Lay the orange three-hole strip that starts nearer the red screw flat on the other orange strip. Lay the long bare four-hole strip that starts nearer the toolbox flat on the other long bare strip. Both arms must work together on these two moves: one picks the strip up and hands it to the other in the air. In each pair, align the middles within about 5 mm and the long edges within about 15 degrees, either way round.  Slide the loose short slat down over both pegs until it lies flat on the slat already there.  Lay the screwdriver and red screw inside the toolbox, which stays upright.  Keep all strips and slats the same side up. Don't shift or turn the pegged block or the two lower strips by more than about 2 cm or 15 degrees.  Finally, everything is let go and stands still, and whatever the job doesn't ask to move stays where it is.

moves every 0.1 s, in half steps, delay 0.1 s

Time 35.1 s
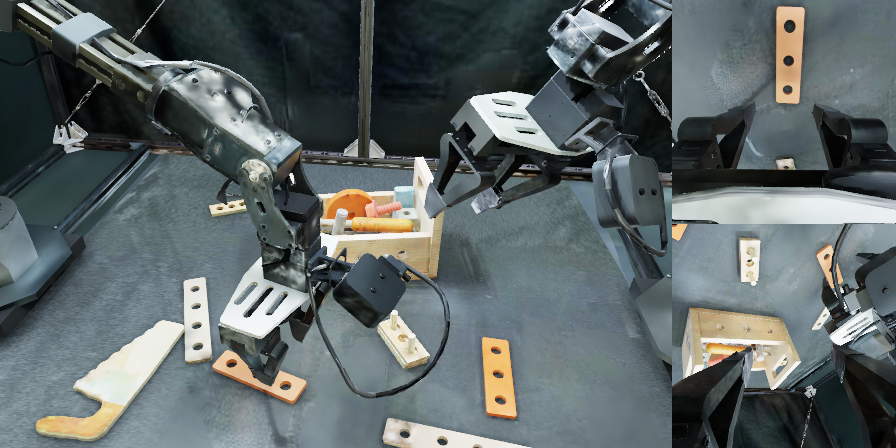C534 R529570354456588518421471447060 L489610347502600499541500591057

L496514499
L498508496
L499502496
hold
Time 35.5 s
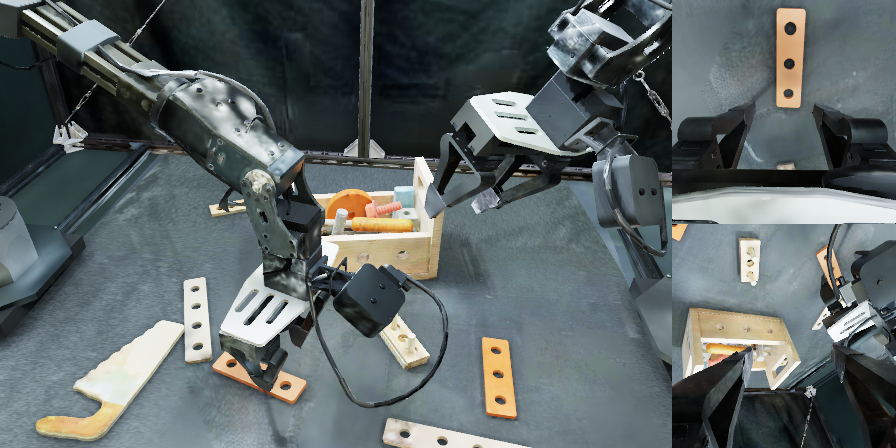C534 R529570354456588518420471447060 L488612347500600500542500591057

hold
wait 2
L501510504
L499520504
L497542508
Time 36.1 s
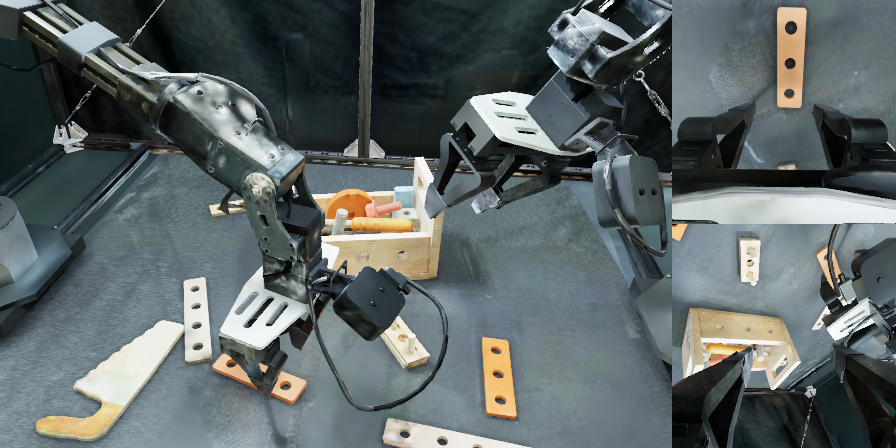C534 R529570354456588518420471447060 L489613347501600500542500591057

L494562513500498500500
L492556513
L493538511
L492528513
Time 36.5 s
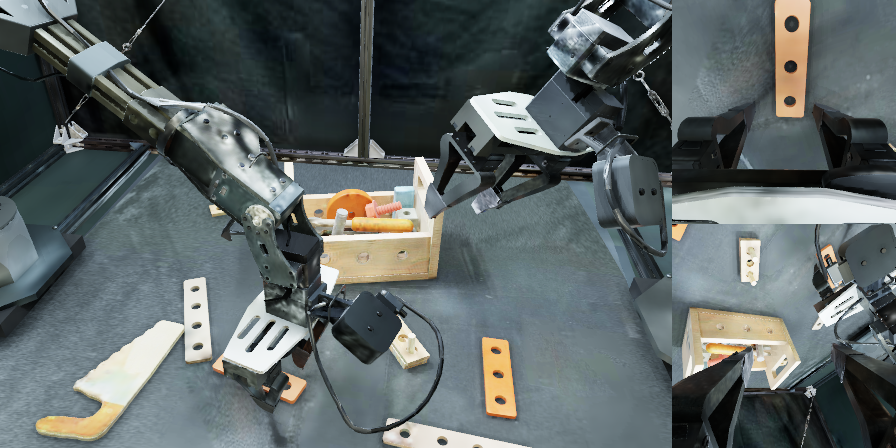C534 R529570354456588518420471447060 L489620347502600499543500591057

L490526513
L488524516
L486524514
L488520514
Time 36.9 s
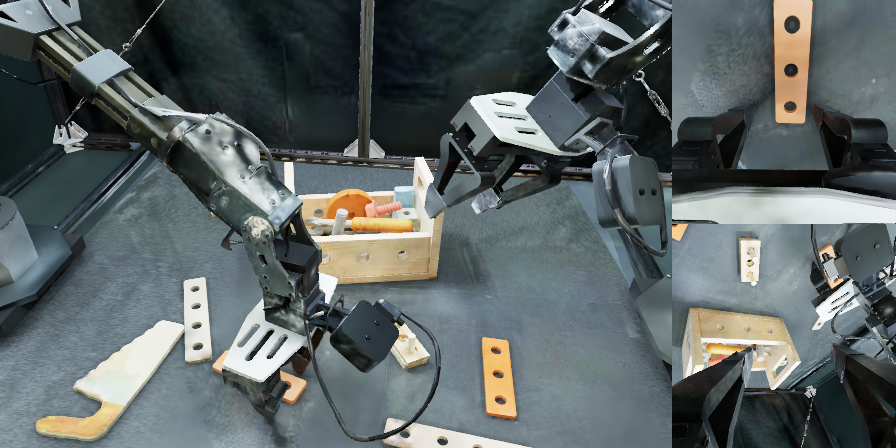C534 R529570354456588518420471447060 L488622347502600499543500590057

L488518514
L488518514502496504500
L488518514502496504500
L488520514503498506500
L488518514502498504500
L488518514502498504500
L488520514503496506500
L490518513502496504500
L488518514503498506500
L488520514503498506500
L488520516503498506500
L488518514503496506500
L488518514503498506500
L488520514503498506500
L486520514503496506500
L493512507503496506500
L500502500503496506500
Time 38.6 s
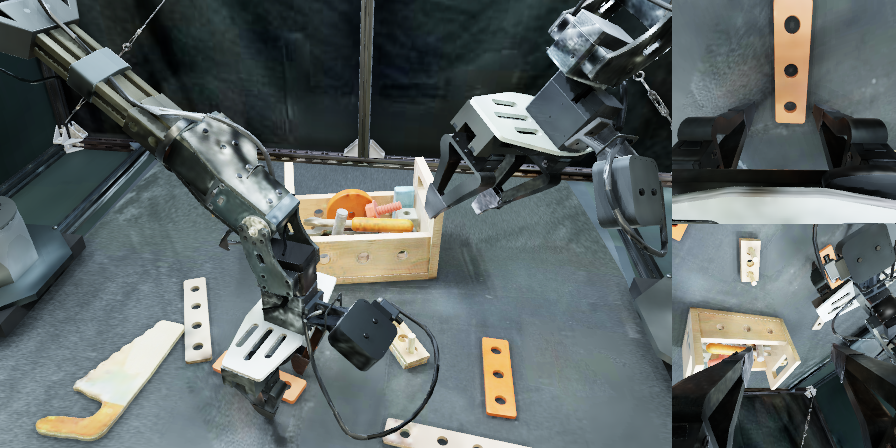C534 R529570354456588518420471447060 L488622347503600499543500590057

L500502502502496504460
L500504502502498502460
L499506504502498502473
L499504506502498502488
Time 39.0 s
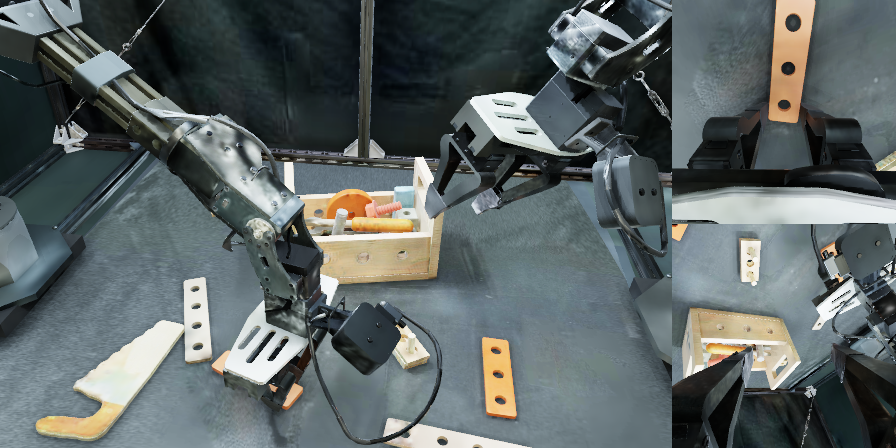C534 R529570354456588518420471447060 L489622346501600500542500591030

L499504506502498500488
L499506506502498502488
L499506506
L499504506
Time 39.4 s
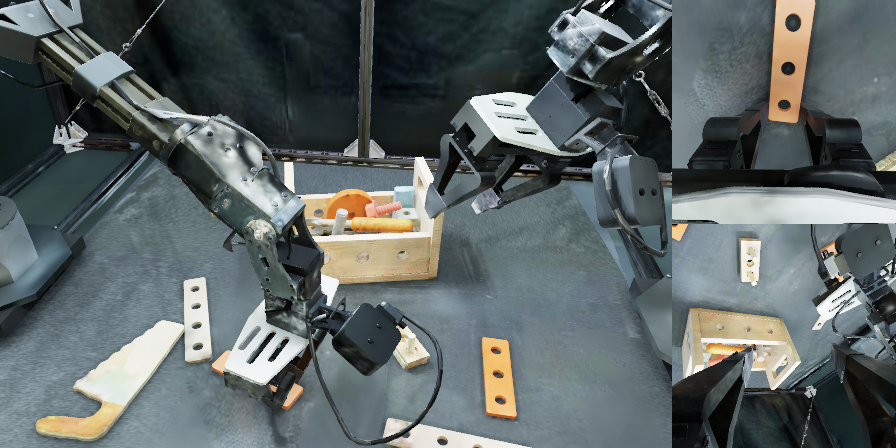C534 R529570354456588518420471447060 L489622346501600500542500591030

L501496506
L499490504
L499464506500490500490
L501438504498480500490
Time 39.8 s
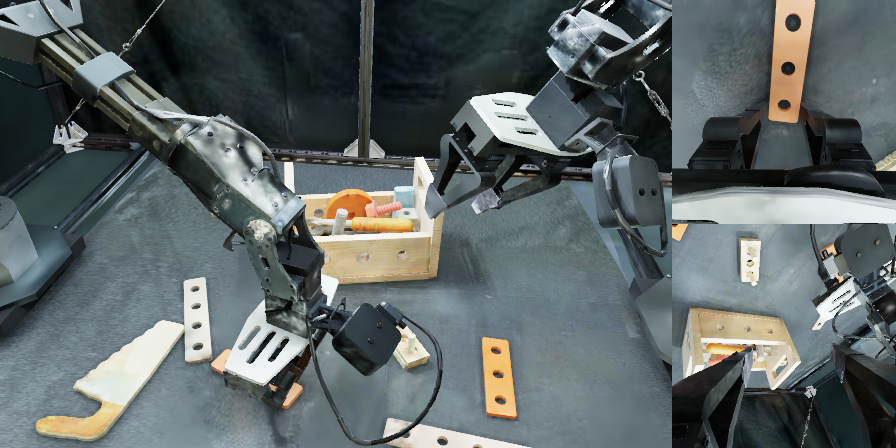C534 R529570354456588518420471447060 L488622347500600501541499591030

L507424511498452498490
L514420514497428494490
L519436524497408494490
L519448526497400494490
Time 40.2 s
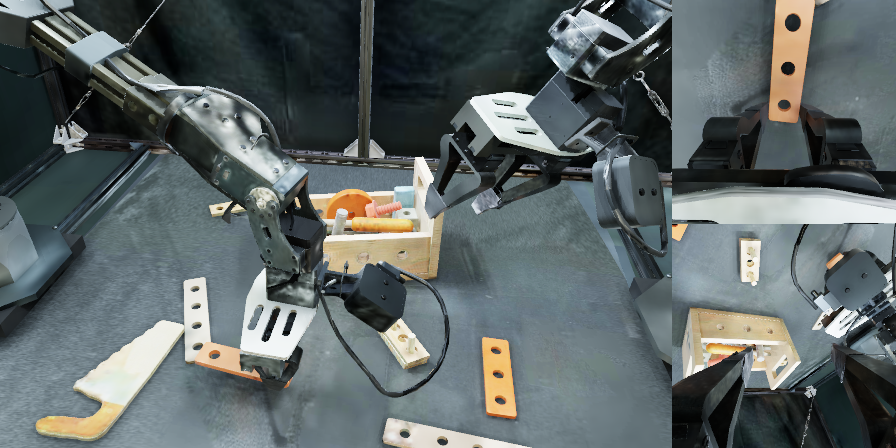C534 R529570354456588518420471447060 L488614348498600502509499600030

R506502497498502498500 L518458528498396496490
R511506495 L517462526497396494490
R509524477492506485500 L517466526497396494490
R507544461487508474500 L515468526498398496490
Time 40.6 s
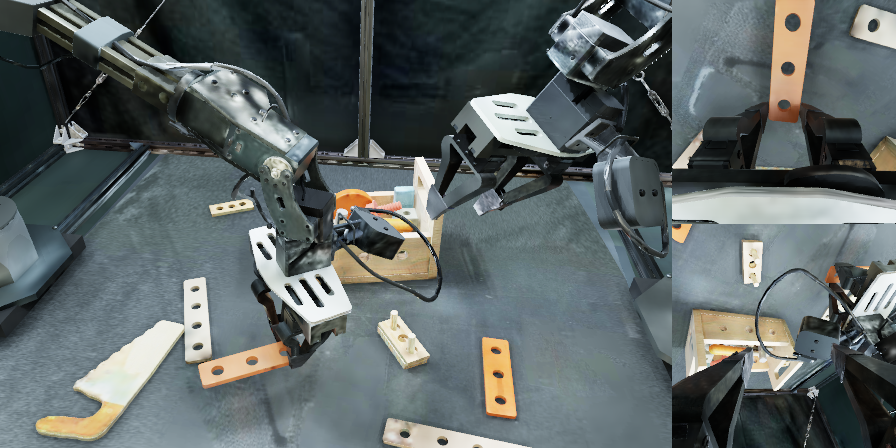C534 R530571355457588518420471448060 L490611351498600501452498588030

R475560445481510464491 L516470528498396496490
R444566441479512460491 L516472528498396496490
R418570446479512460495 L516472528497396494490
R406570458481512464500 L514472528497396494490
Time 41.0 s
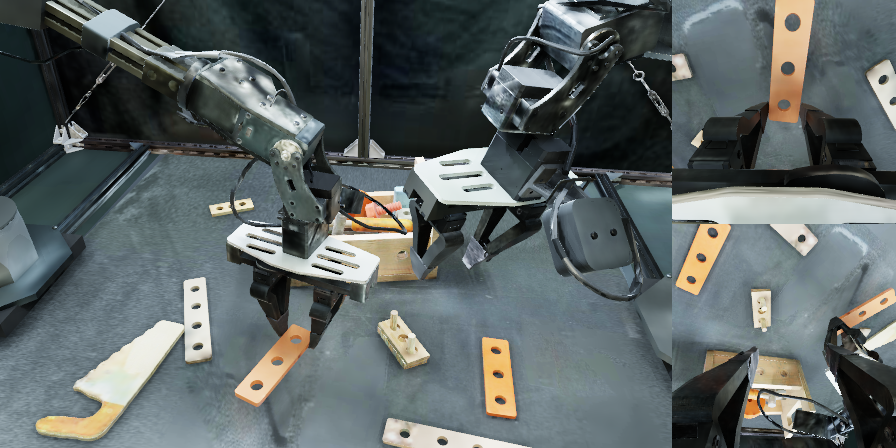C534 R525583345480597510411486456052 L492610355497600501405497531030

R398568473484512470500 L512476527498404496490
R396564477487510475500 L507480525498412498490
R416554487490506485500 L505482520498440498490
R435546494493504493500 L502482516498464498490
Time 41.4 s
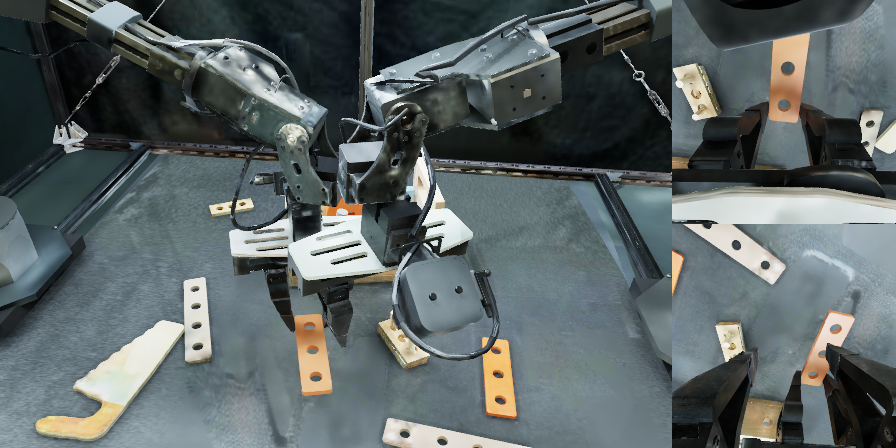C534 R511595340498600503407500462052 L495608358499600500403499477030

R460524499 L499484510500484498490
R478508501 L497486506500492498490
R490494497 L495486507
R492488499 L495486507
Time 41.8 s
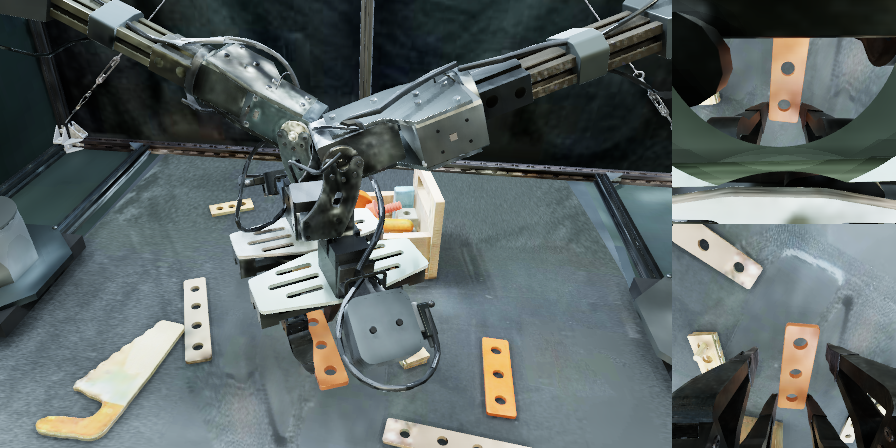C534 R503604339504600501407504464052 L496608359499600499407499463030

R492486501 L495486507
R494484499 L495486507
R494484501 L497490506
R494484501 L499494504
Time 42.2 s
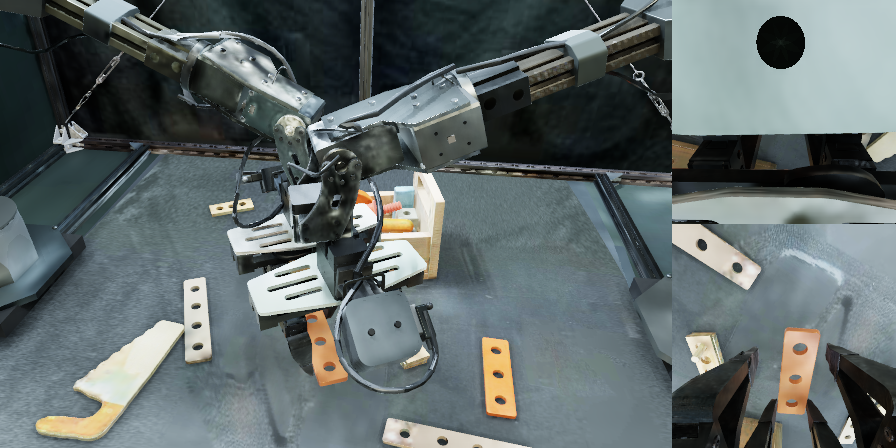C534 R503604339504600501407504464052 L495607359500600499407500462030

R494484501 L499498504
R496486501
R498488500
R498490498
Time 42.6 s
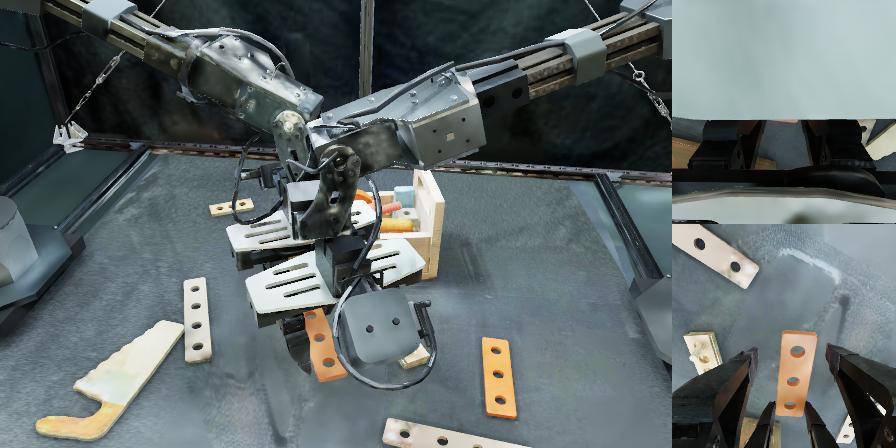C534 R503603339503600500407503464052 L495606360500600499408499462030

R498490502
R500496500
hold
hold
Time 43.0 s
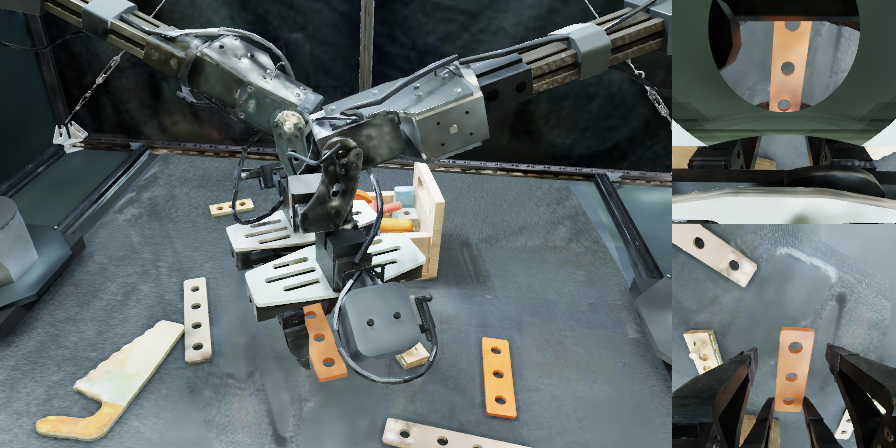C534 R502602339502600500407502464052 L495606360500600499408499462030

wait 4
R492514503502508500500
R487528508502518498500
R489536507502514498500
R495538505502508498500
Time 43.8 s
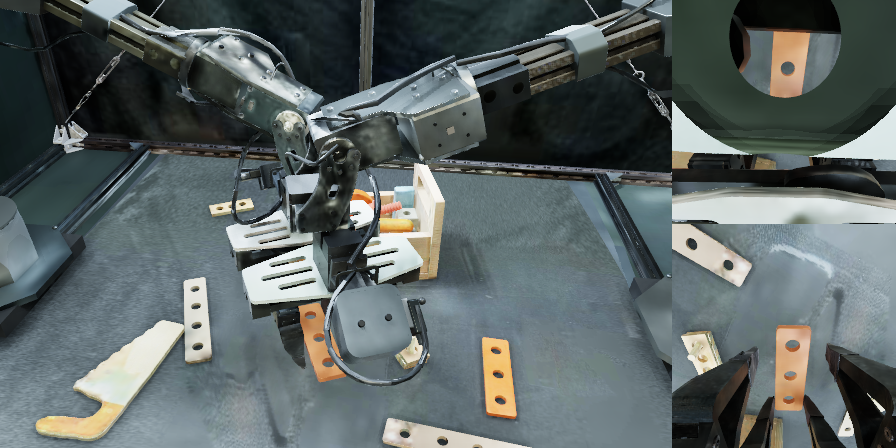C534 R501603340501600500405501468052 L495606360500600499408499462030

R498532500
R504526499
R506522499
R508522501501500494500
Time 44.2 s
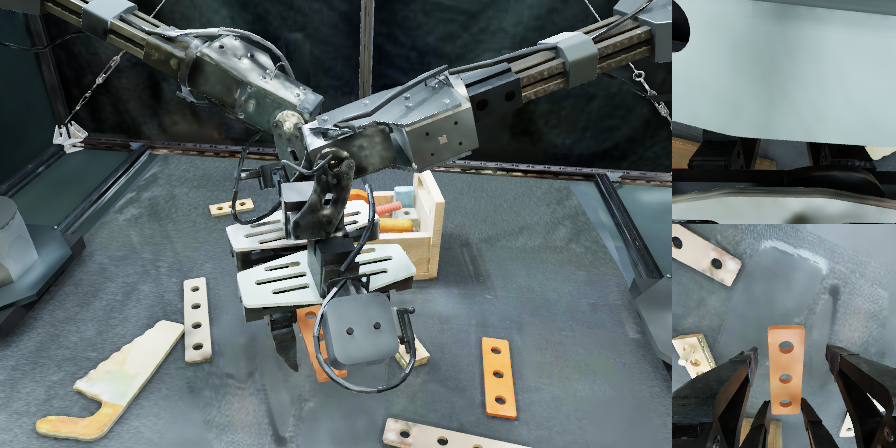C534 R500604340499600500405500470052 L495606360500600499408499462030

R506520501501500494500
R506520499
R506514501501502496465
R506512499501502496465
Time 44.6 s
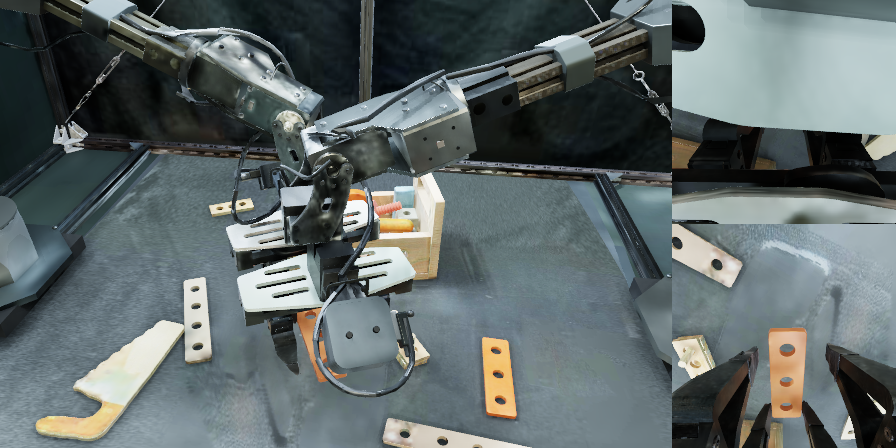C534 R500605340500600501405500470046 L495606360500600499408499462030

R506510501499502496479
R504510498500500498491
R502508498500500498491
R502508498500500498491
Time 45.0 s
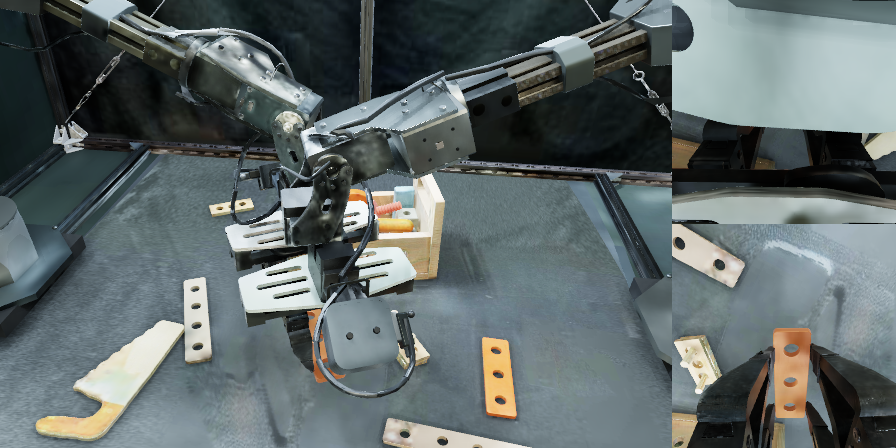C534 R500606340501600501404501471027 L495606360499600499408499462030

R502504500
R504504498
L502498498500500500517
L502498500500500500517
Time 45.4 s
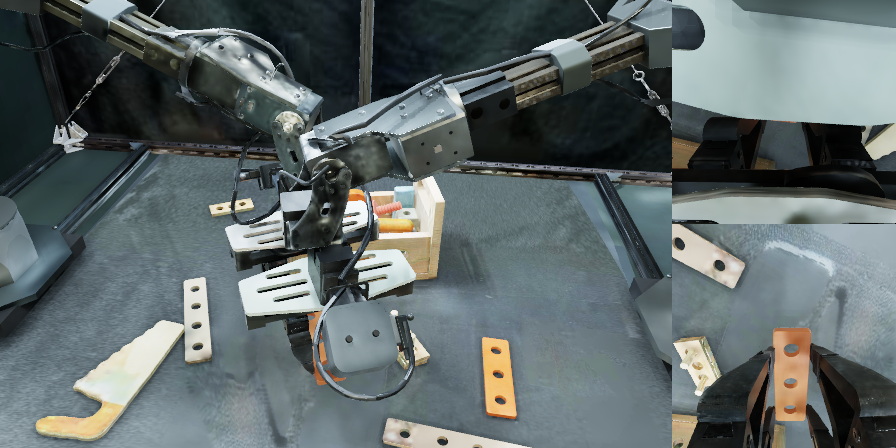C534 R500607340502600501404502471026 L495606360499600499408499462032

L502498500500500500512
R498496500
R498496500
R498494500
R498496502
L500494502
R498496500 L497490504
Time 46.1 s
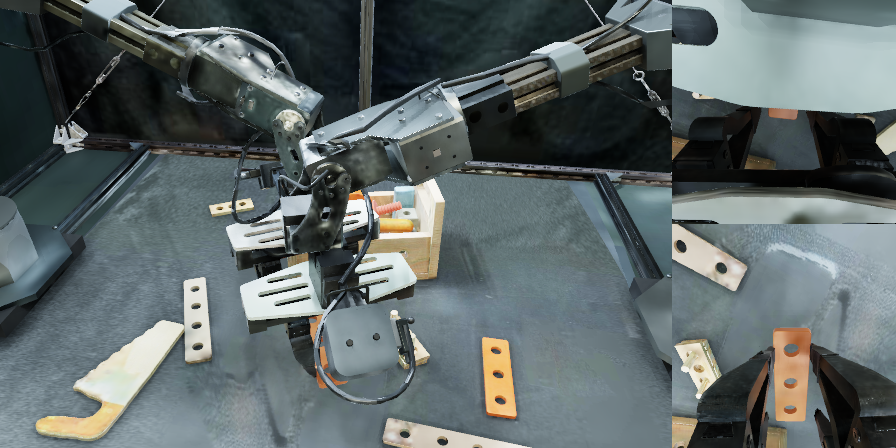C534 R501607340503600501404503471026 L495606360500600499408499462045

R501496494 L487470522
R505498489 L478452535500502500500
R526498485500506500490 L446462553500506500512
R547496476500512500490 L419486561500508502512
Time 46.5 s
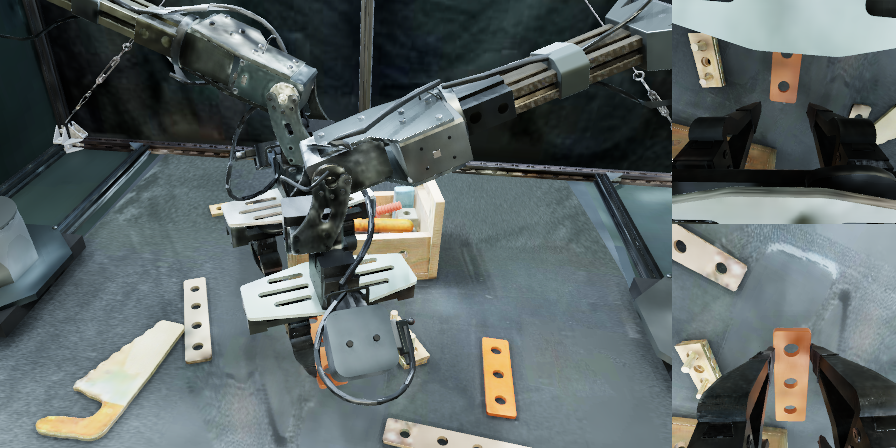C534 R502608340503600501404503472026 L493600364500600499407500462048

R577490490500520502490 L399514563500510502507
R600488507500526502490 L392534566501510504500
R610490526502530502490 L387548565501510504500
R617496533502532502490 L385556563501510504500
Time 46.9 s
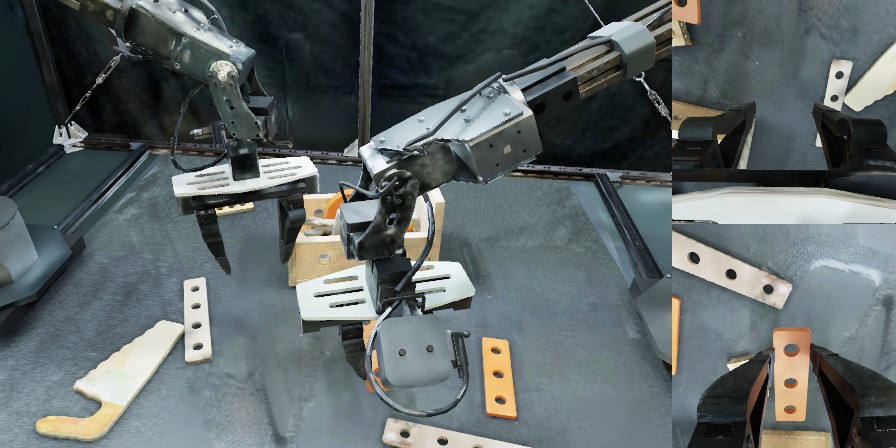C534 R513608339504600501402504483026 L479600373501600499406500467057

R618502537502534502490 L395560558501510504500
R620506539502534502490 L402562553501508504500
R612510540502532500490 L430552535501506504500
R602516537500530500490 L454540522501504504500
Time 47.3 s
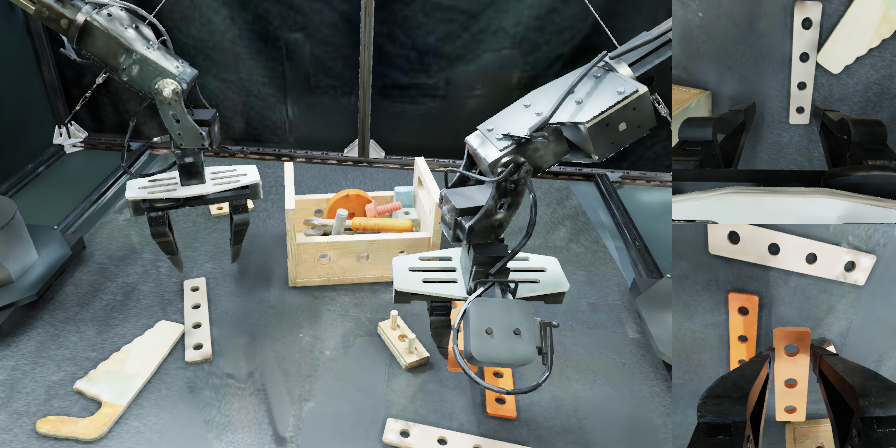C534 R534607345503600503400503503026 L462608384501600499404500472057

R570516527500522500490 L471528508501504506500
R545516518500514498490 L480520505501502506500
R521510507500506498490 L486516502501504506500
R511508505 L486514500501504506500
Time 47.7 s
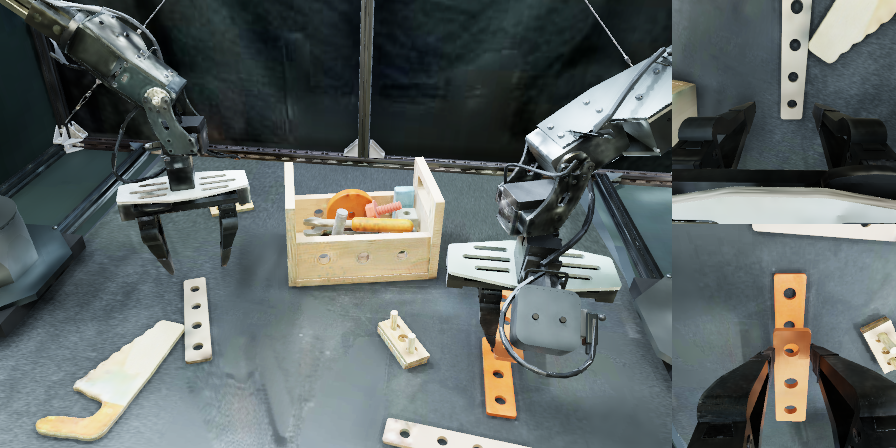C534 R548609350503600502402502517026 L458611387501600499404501472057

R504506503 L486514502
R504506503 L486514502
R502506504 L488512500
R502506504 L492510499
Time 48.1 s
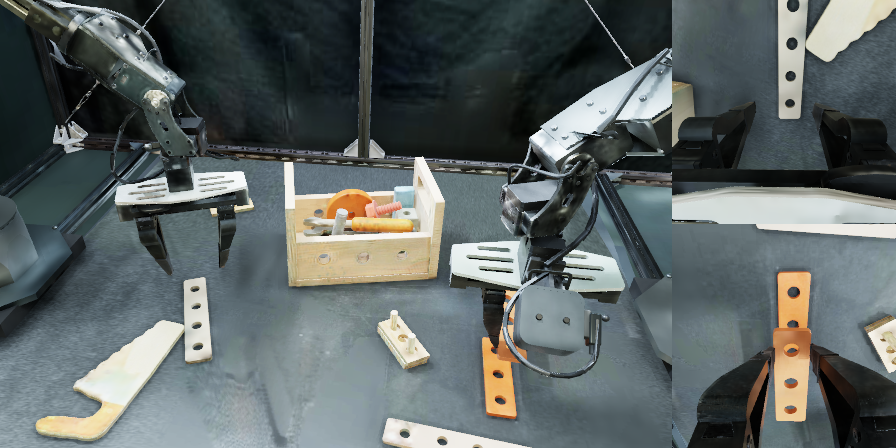C534 R548609350503600502402502518026 L457611387500600499404500473057

R502506502 L494508501
R502504502 L498504500
R502504500
R502504500
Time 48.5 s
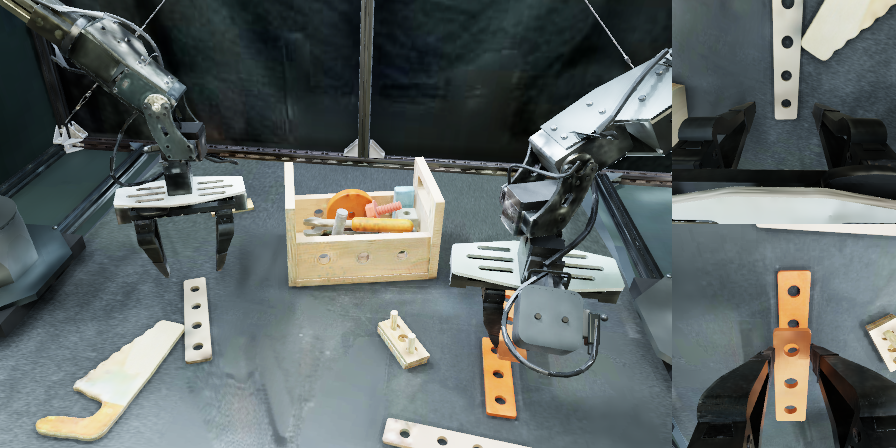C534 R549609350503600502402502518026 L456612387499600499404498474057

hold
hold
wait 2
R497504492
R494508487
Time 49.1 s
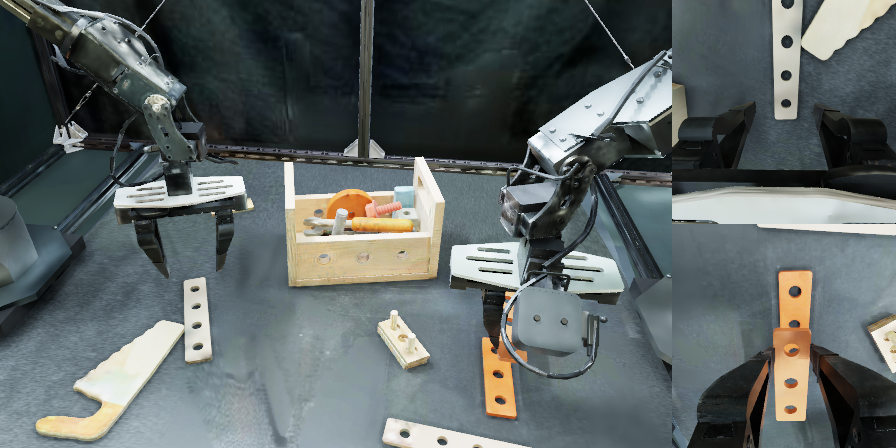C534 R549610350503600502402503518026 L456613387498600499404498474057

R488524467496498501490
R482536452494496503490
R484544456494496503490
R488546469
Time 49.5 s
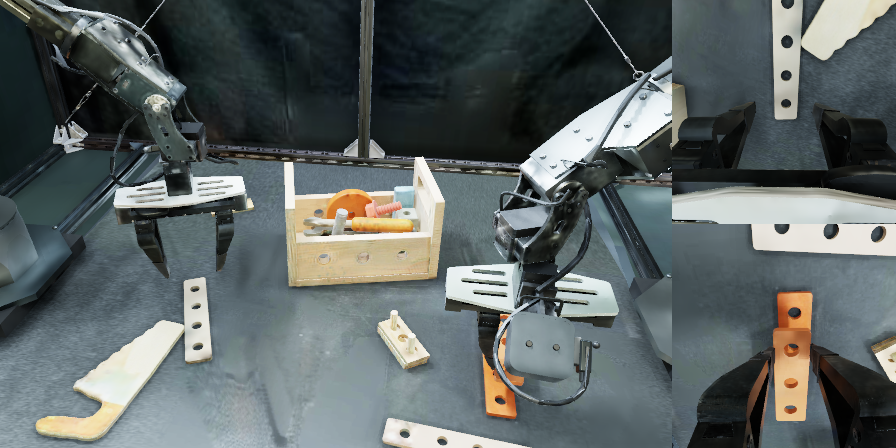C534 R547615346504600501402504519026 L456613387498600499404498474057

R492534485
R499522490
R499510492
R501504494
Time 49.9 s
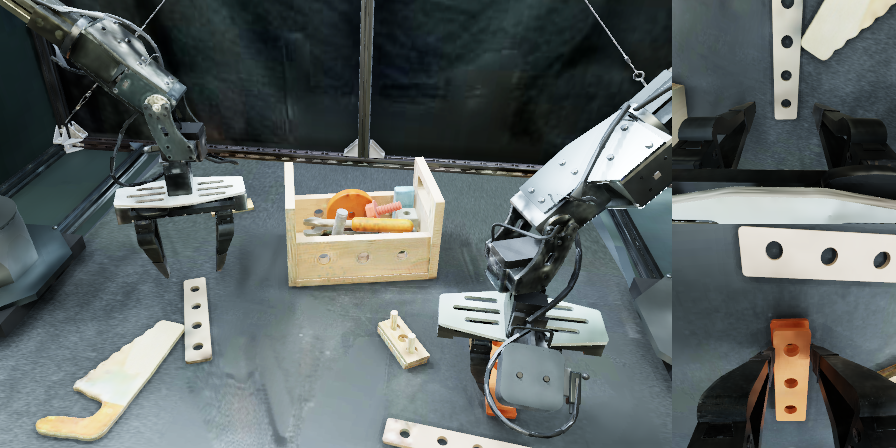C534 R546621344503600500402503519026 L456613387498600499404498474057

R501500494
R501500494
R501500494
R501500494
R501500494500496500519
R503502496500498500519
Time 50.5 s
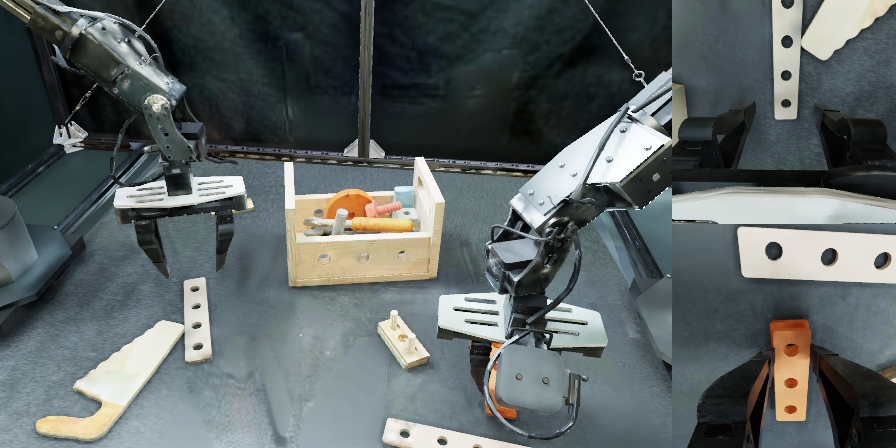C534 R546621344503600500402503519029 L456613387498600499404498474057

R501500496500498500512
hold
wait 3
R496490502
R494482503500498502500
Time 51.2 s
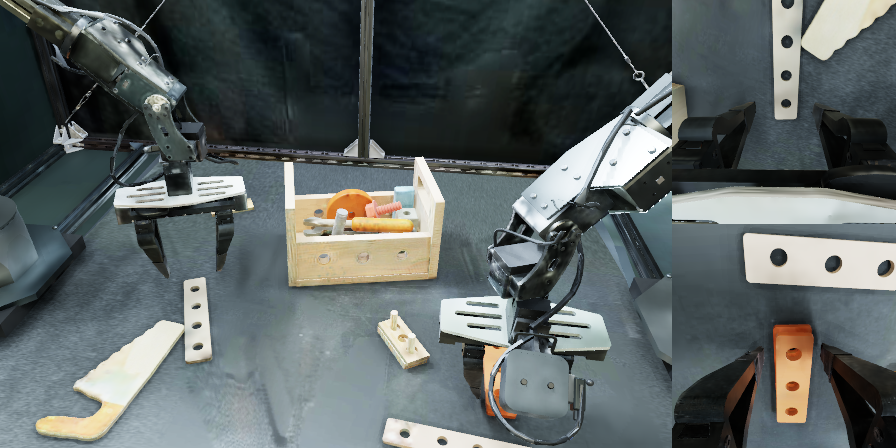C534 R546621343503600500402503518044 L456613387498600499404498474057

R474450505501488504500
R448418507501478506500
R417394513501464510500
R396384519502456512500
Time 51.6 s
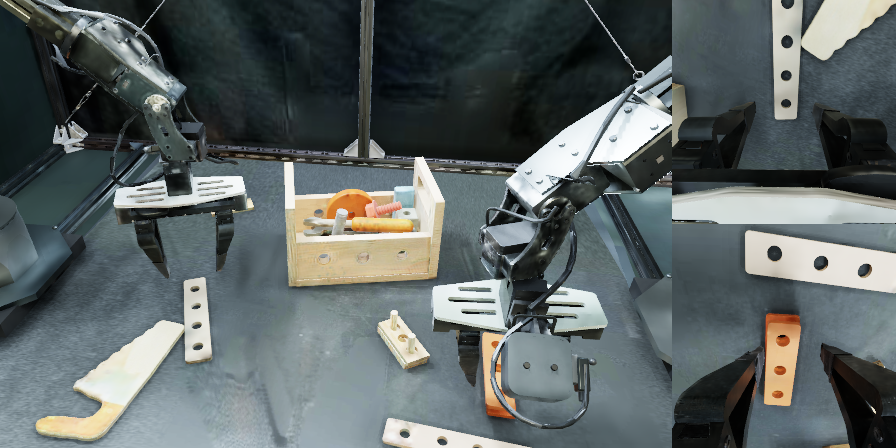C534 R542613343503600500400503507044 L456613387498600499404498474057

R384382523504450514517
R378384524506448513517
R378388524507446511510
R378390524507446511500
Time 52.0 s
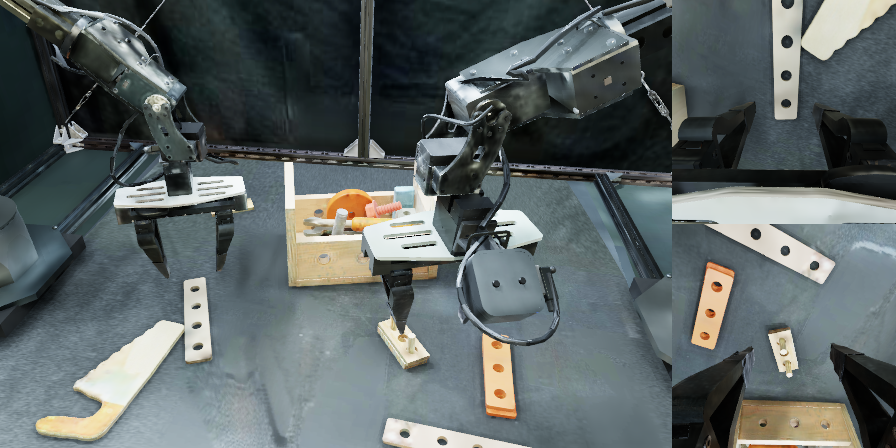C534 R523595345497600502404498473060 L456613387498600499404498474057

R386396525507450511500
R394404524507454509500
R424428520505470507500
R451450514505482507500
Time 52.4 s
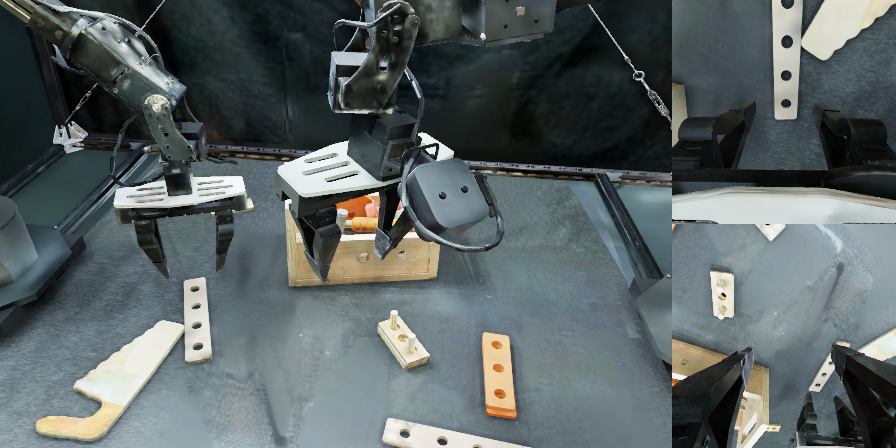C534 R505580348492600503417495444061 L456613387498600499404498474057

R475466511503494506500
R485476510
R491484507
R493484509
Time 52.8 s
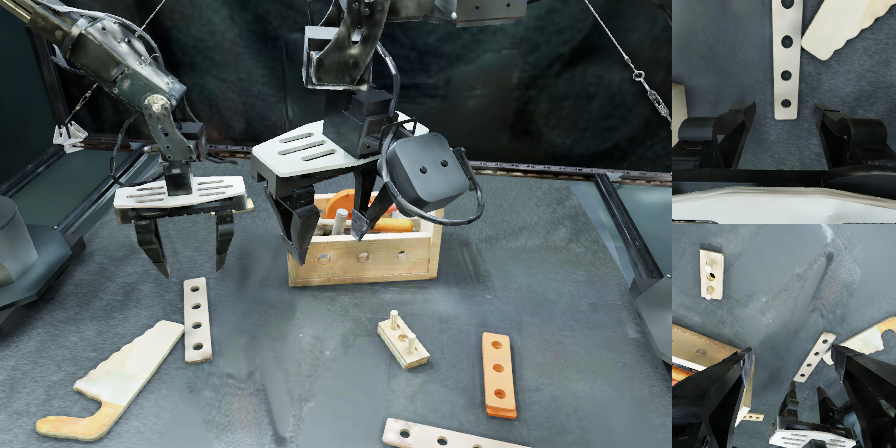C534 R501577349492600504420496440061 L456613387498600499404498474057

R493484509
R493486509
R495486507
R497490504
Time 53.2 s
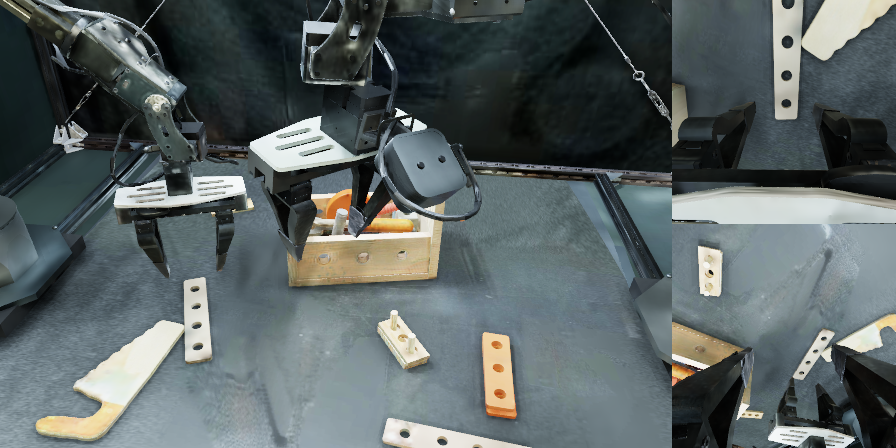C534 R500576349491599504420495440061 L456612387499600499404498474057

R500494502
R500496500
R502496500
R500496500
hold
hold
R500496500
R500496502
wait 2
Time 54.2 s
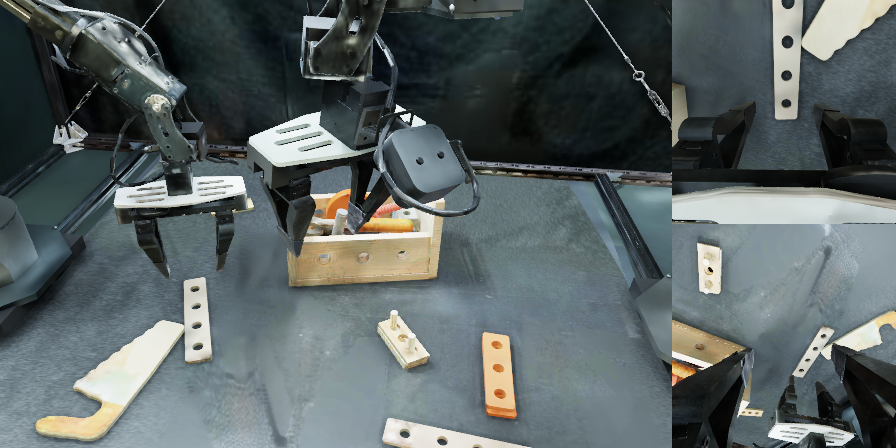C534 R500575350490599504420495440061 L456612387499600499404498474057

hold
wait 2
L498510500
L496520499
L496538497
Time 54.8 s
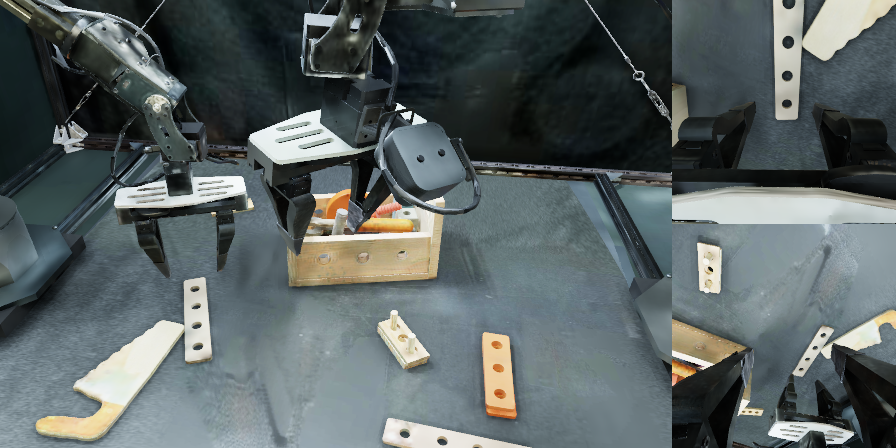C534 R500575350490599504420494440061 L456613387499600499404499474057

L490556497
L488550500
L488534500
L488524500
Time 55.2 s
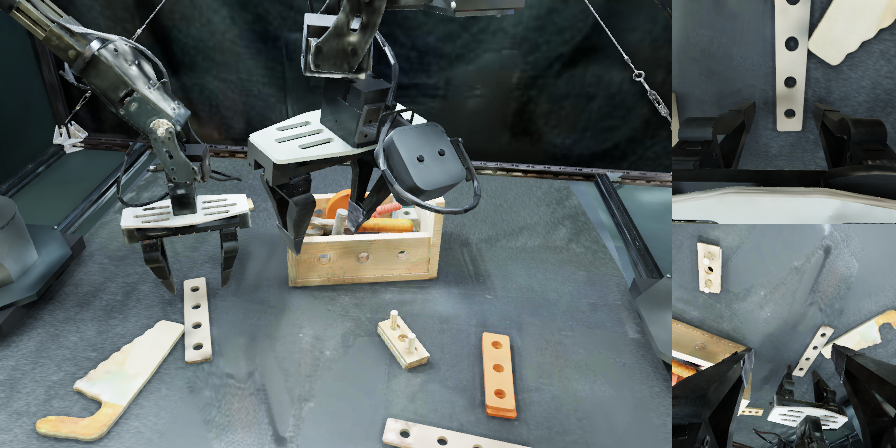C534 R500575350490599504420494440061 L457620387500600499404500474057

L488522500
L486518500
L484516500
L486514500
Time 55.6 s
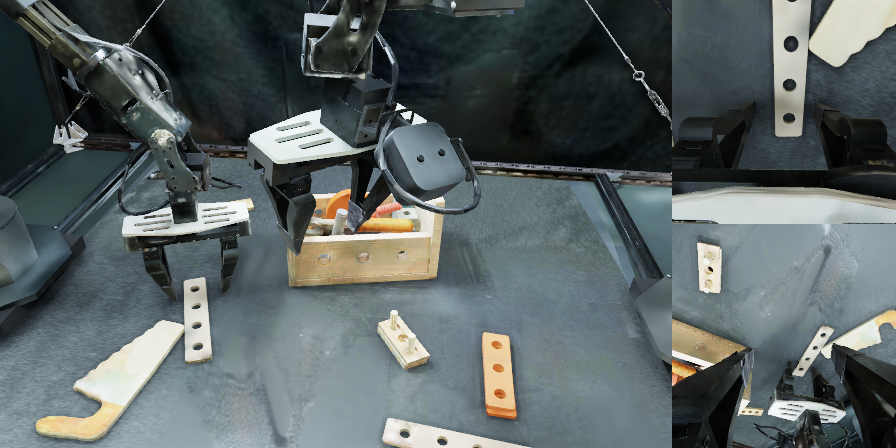C534 R500575350490599504420494440061 L456622387500600499404500474057

L484514500
L484514500
L484512500
L484512500
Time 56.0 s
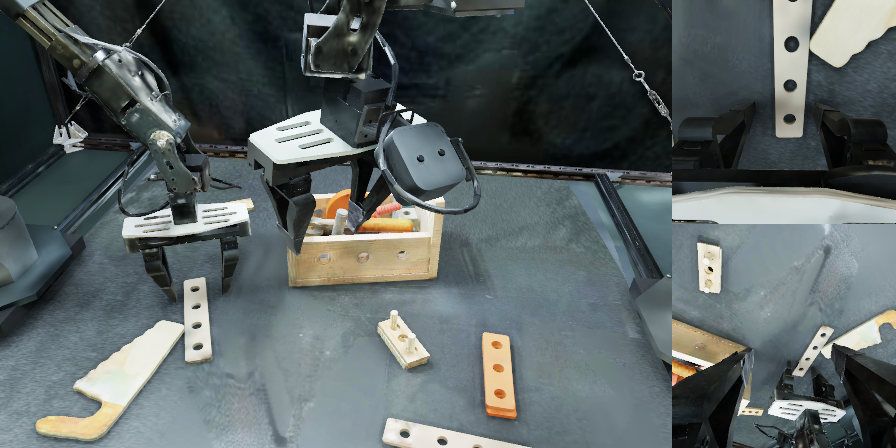C534 R500575350490599504420494440061 L457622387501600499404500474057

L484512500
L484512500
L482512500
L484512500
L484512500
L482512500
L484512500
L482514500
L484512500
L482514500
L484512500
L482512500
L484512500
L484512500
L492508499
L502502500
L500504500500500502460
L498506500500500502460
L494504499500500502473
L492504499500500502489
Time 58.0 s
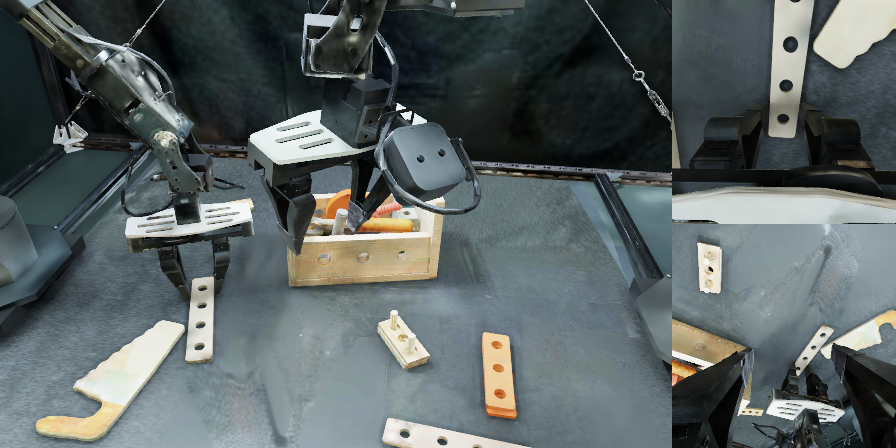C534 R500575350490599504420494440061 L458622387501600499404500474029

L492506499501500504489
L492506499501500504489
L494504499
L494504499
L494496501
L492492499
L496464499
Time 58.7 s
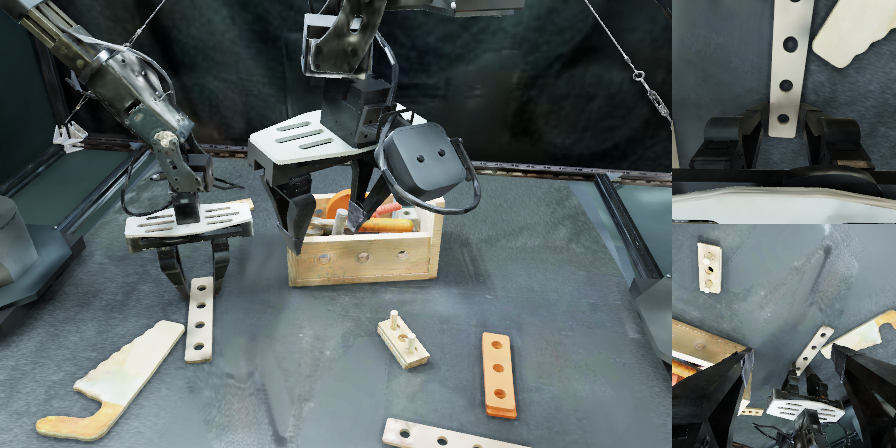C534 R500575350490599504420494440061 L457622387500600499404499474029

L504438498
R500510498500502498500 L530416484499498496490
R499516494498506498500 L551412473499494494490
R496550486495516493491 L577430456499492494490
